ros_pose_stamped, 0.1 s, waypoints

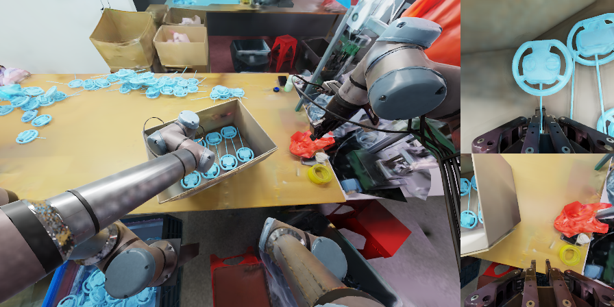R 380 -330 353, 0 0 -100, 24 -97 0, 20. L 431 257 90, -9 38 -92, 11 -92 -38, 4. Camera 75 18 755, 51 -5 -86, -5 -100 3
right_pose: {position: {x: 0.3800, y: -0.3302, z: 0.3525}, orientation: {x: 0.993, y: 0.120, z: 0.002, w: 0.001}}
right_gripper: {position: 0.0196}
left_pose: {position: {x: 0.4313, y: 0.2565, z: 0.0903}, orientation: {x: -0.978, y: -0.063, z: 0.034, w: 0.194}}
left_gripper: {position: 0.0042}

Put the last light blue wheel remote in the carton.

right_pose: {position: {x: 0.3792, y: -0.3301, z: 0.3526}, orientation: {x: 0.993, y: 0.120, z: 0.003, w: 0.001}}
right_gripper: {position: 0.0195}
left_pose: {position: {x: 0.4305, y: 0.2574, z: 0.0880}, orientation: {x: -0.978, y: -0.062, z: 0.036, w: 0.194}}
left_gripper: {position: 0.0000}
